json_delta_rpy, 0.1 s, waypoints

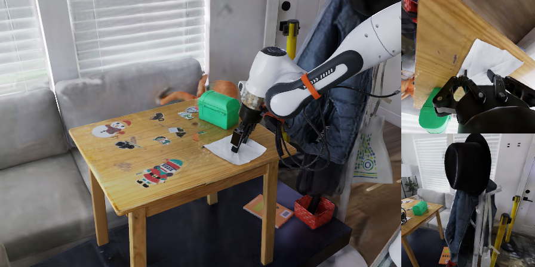R 549 155 11, 25 4 -97, -22 98 -1, 61. Camera -124 1045 691, 60 -63 -50, -72 -69 0

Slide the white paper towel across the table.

{"arm": {"position": {"x": -4.5, "y": -1.1, "z": 48.8}, "rotation": {"roll": 0.2, "pitch": 1.6, "yaw": 0.7}, "grip": 0.72}}
